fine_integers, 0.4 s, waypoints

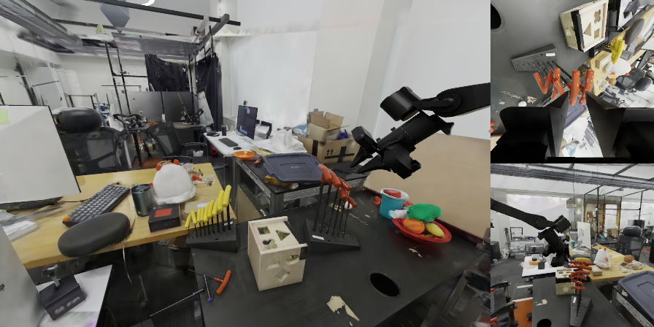R 498 -61 337, 62 14 -77, 58 59 57, 26. Camera 327 526 539, 71 -61 -35, -65 -76 1
49765,-6110,33715,10952,22978,5618,2607

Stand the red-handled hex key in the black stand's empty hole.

done
